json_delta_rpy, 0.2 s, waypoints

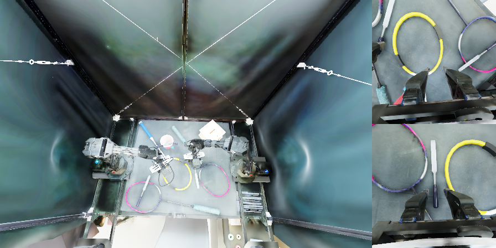R 22 -97 33, -53 -8 -84, -16 99 0, 40. L -29 123 103, -23 -18 -96, -61 79 0, 33. Camera -234 -14 1242, 45 -1 -89, 2 -100 2

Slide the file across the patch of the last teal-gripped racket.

{"right": {"position": {"x": -2.9, "y": -4.1, "z": -17.4}, "rotation": {"roll": -0.6, "pitch": 0.1, "yaw": 0.2}, "grip": 0.66}, "left": {"position": {"x": 0.0, "y": -0.2, "z": -0.1}, "rotation": {"roll": 0.0, "pitch": 0.0, "yaw": -0.1}, "grip": 0.55}}
